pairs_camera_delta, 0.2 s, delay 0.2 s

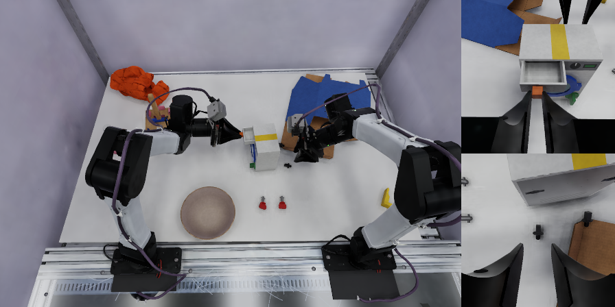R 212 3 883, -71 30 64, 7 -87 50, 31. L 22 -63 881, 99 -3 16, 11 85 -51, 12. Camera 855, -2 -50 -86

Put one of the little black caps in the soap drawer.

R: position x=-5 y=+12 z=+21 rotation rx=-0.2 ry=-4.2 rz=-1.4 grip=-1 | L: position x=+0 y=+0 z=+0 rotation rx=+0.2 ry=+0.0 rz=+0.0 grip=-12
